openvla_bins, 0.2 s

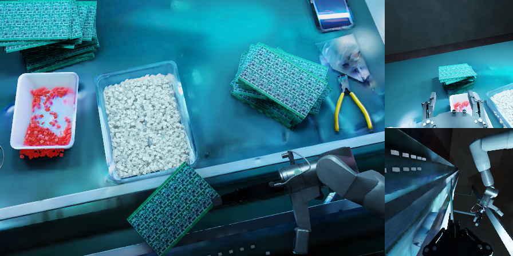R 50 152 872, -96 27 9, -14 -20 -97, 2. L -411 -73 771, 6 -82 57, 100 7 1, 70. Camera 982, 0 -35 -94

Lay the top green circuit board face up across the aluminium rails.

128 128 128 128 128 128 0 128 128 128 128 128 128 255
